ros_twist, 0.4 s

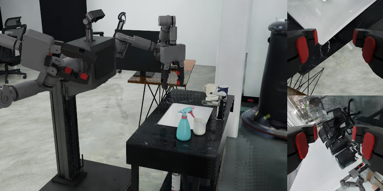R 249 -470 510, 87 34 -35, -45 29 -85, 106. L 389 433 169, 1 0 -100, -68 -73 0, 106. Camera 936 -1682 891, -32 88 -34, 94 34 0

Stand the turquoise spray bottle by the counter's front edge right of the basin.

right_twist: {linear: {x: 0.316, y: 0.060, z: -0.048}, angular: {x: 1.00, y: 0.46, z: 0.37}}
right_gripper: {position: 0.106}
left_twist: {linear: {x: 0.000, y: 0.000, z: 0.000}, angular: {x: 0.00, y: 0.00, z: 0.00}}
left_gripper: {position: 0.106}
